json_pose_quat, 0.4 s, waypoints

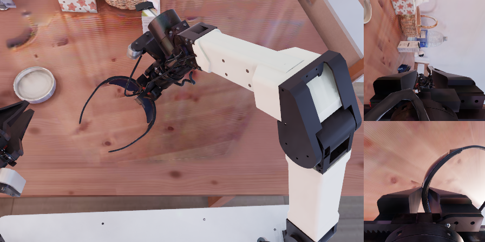R 342 21 77, 0 51 -86, -78 53 32, 9. L 245 227 199, 84 -53 -10, 9 -5 99, 29. Camera -2 -2 725, 38 -10 -92, -5 -100 8
{"right": {"position": [0.342, 0.021, 0.077], "rotation": [0.117, -0.419, 0.868, 0.239], "gripper": 0.009}, "left": {"position": [0.245, 0.227, 0.199], "rotation": [0.587, 0.649, 0.359, 0.324], "gripper": 0.029}}

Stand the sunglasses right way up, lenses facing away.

{"right": {"position": [0.338, 0.010, 0.060], "rotation": [0.070, -0.544, 0.825, 0.134], "gripper": 0.000}, "left": {"position": [0.246, 0.229, 0.197], "rotation": [0.583, 0.649, 0.363, 0.326], "gripper": 0.031}}
